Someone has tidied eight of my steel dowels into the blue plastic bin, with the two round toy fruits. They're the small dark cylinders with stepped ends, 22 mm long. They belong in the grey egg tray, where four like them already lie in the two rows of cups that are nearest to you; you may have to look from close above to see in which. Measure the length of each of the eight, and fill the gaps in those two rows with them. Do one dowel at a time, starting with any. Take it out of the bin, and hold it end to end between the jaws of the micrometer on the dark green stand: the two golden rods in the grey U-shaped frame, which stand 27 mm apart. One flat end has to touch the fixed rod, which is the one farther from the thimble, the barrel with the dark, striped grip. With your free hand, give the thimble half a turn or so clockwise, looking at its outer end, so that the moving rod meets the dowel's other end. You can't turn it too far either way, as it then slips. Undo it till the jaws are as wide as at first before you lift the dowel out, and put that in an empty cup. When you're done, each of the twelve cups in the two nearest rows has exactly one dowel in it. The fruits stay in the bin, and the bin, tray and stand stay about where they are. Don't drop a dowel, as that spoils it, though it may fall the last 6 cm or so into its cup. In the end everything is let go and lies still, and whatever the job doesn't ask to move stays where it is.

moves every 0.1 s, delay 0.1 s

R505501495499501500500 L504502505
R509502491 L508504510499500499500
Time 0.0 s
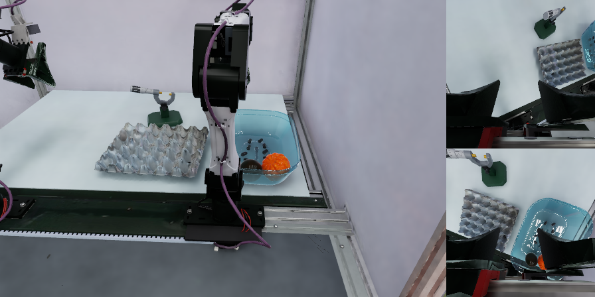C533 R492590475471572563595514528087 L364581469542564565590483459087

R520504479492506496480 L518508522493499492495
R530505469486511493480 L526510533489498486495
R537505459479515489463 L532508542483496476491
R543502454475519487476 L537500545481496468494
R542500457476518486469 L540493545480496462490
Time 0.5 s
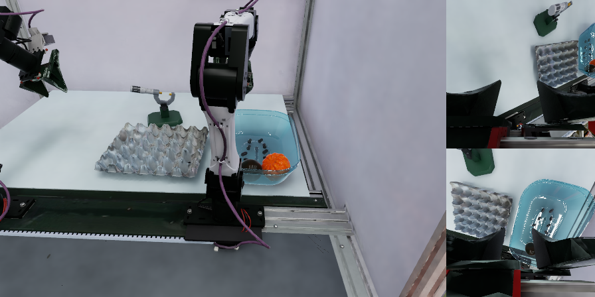C533 R501593465484584552599511513045 L371591478549571550587462469078

R539504459475518488484 L541491543478495460493
R531506464480514491484 L541491542477495459490
R526503470485511493494 L542490541476496458494
R520500478491507495495 L541489540476496457490
R515498484495504496500 L540489540475496457493
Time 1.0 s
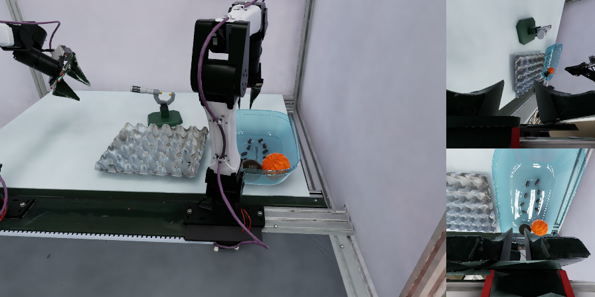C533 R512595454499594533600503496025 L384596493574559533563423498065

R510497490497502497500 L540488538476496458490
R508497493498501498500 L541487537477496459494
R506496494 L542487534483498466494
R506496495 L544489529488499472500
R505496497 L539492519494502481500
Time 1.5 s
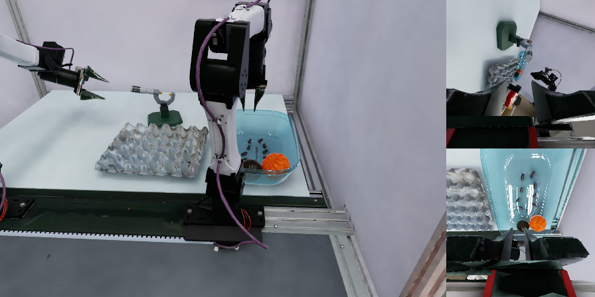C533 R514595452500595531600502493024 L397601508590535527527408530054

R504496497 L532493514498502487500
R504496498 L521492509501502492500
R504496498 L514492507503502494500
R504496498 L510492504503502496500
R503496499 L508493503503502497500
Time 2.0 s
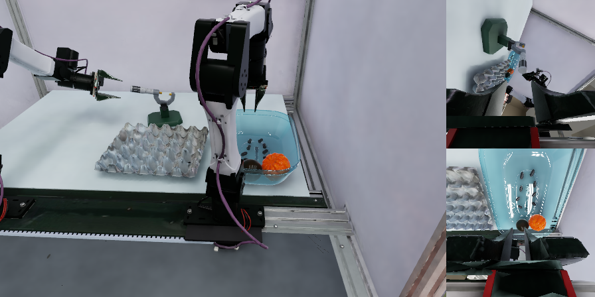C533 R514595451501595530600501493024 L405601511592528526519408534054

R502497500 L507494502503502497500
R500498501 L506494502503502498500
L505495502503502498500
L504496501503502498500
L504496501503502498500
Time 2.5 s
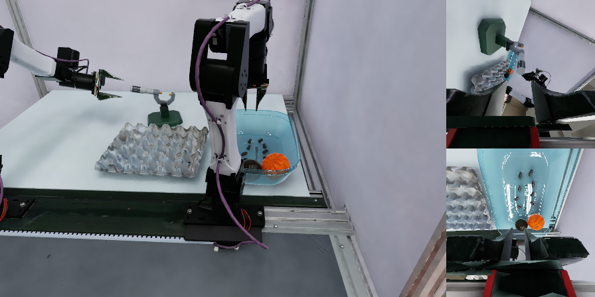C533 R515594451502595530600500493024 L406601512593528526518407533054

L504496501503502498500
L503496501502502498500
L502496500
L501495500
L501494500
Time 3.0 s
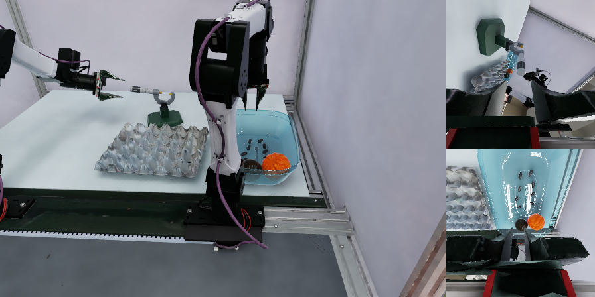C533 R515594451502595530600500493024 L406601512593526525517407532054

L500495501
L500497501
hold
hold
hold
